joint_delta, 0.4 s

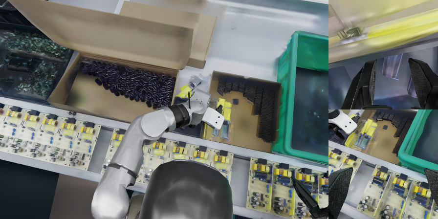R joints 37 -63 -97 -34 64 84 58, 161 -275 249, 72 34 -61, 38 -92 -6, 82. L joints -93 9 -95 45 -22 37 -66, 315 -8 19, -3 -1 -100, -97 23 2, 36. Camera 50 34 766, 36 9 -93, 22 -98 -1

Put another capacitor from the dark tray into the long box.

L509492494518505492508464
